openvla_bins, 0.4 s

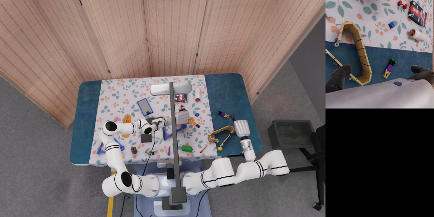R 446 111 1252, -39 -4 92, -8 -99 -7, 102, tips -12 71 143, -18 159 148, -26 82 95, -39 82 75, -56 86 66. L 119 59 1283, 1 20 98, 100 -8 1, 15, tips 14 96 111, 38 118 138, 39 81 90, 54 82 79, 65 87 60. Camera 1359, -2 -46 -89

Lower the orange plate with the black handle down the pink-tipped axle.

128 128 128 128 128 128 255 128 128 128 128 128 128 128 128 128 128 128 128 128 128 128 128 131 134 128 128 128 0 128 128 128 128 128 128 128 128 128 128 128 128 128 128 128
